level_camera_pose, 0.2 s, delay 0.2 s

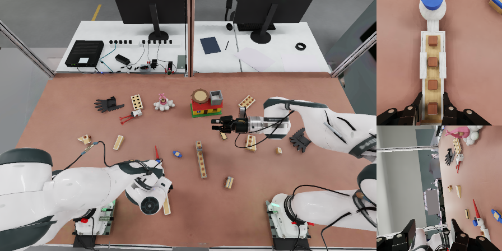R 125 771 385, -98 16 11, 15 98 -11, 57. L -158 1028 103, -2 95 30, 97 -6 24, 32. Camera 1046, -1 90 44, 100 1 0
R531693346402516511515598489057 L460757276498595530597494524032

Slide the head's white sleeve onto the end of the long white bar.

R531693346402516511515598489058 L460758276498595530597495524052
